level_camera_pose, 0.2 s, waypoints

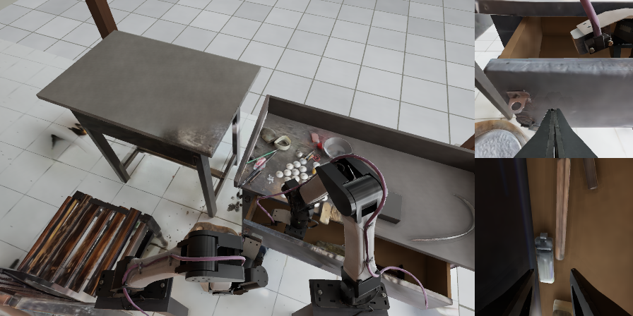R 200 970 324, -7 98 -17, 37 18 91, 33. L 55 935 292, 35 37 86, 93 1 -38, 0. Camera 881, 0 82 57, 100 0 0
R550743331493598483537518591033 L514734323535537586593501462000

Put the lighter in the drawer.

R551739332493599485537516591033
